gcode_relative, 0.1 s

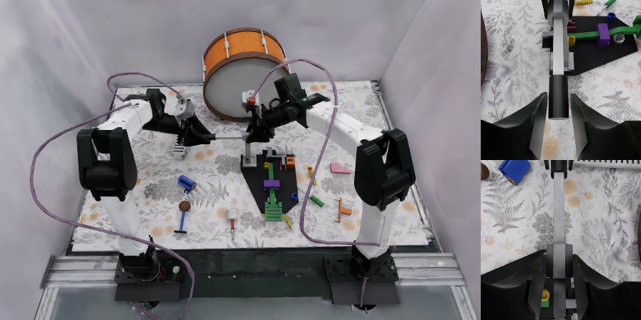R 378 11 159, 2 86 -51, 100 -2 0, 28. L 380 143 151, -1 -97 -26, -100 1 0, 27. Camera -126 23 853, 51 2 -86, 0 -100 -2

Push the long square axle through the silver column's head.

T1 G91 G1 X0.0 Y0.0 Z0.0 A0.0 B0.0 C0.0 S0.0
T2 G91 G1 X0.0 Y0.0 Z0.0 A0.0 B0.0 C0.0 S23.0
